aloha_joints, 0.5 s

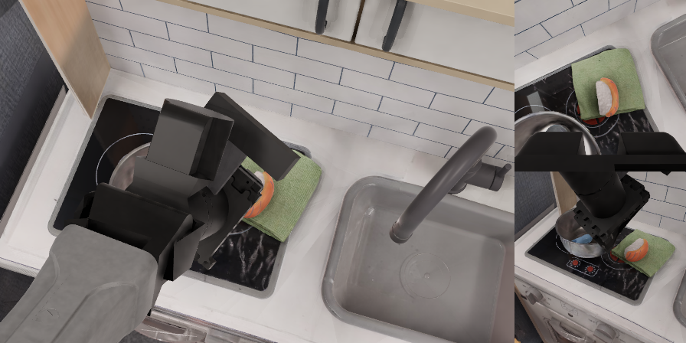R joints -4 92 58 -27 5 20, 345 -25 140, 47 -13 -88, -42 -90 -9, 5. Camera 177 -136 812, 34 10 -93, 28 -96 0
[-0.075, 1.608, 1.005, -0.471, 0.087, 0.358, 0.06]

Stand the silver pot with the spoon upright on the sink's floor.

[-0.302, 1.508, 0.928, -0.466, -0.052, 0.136, 0.00]
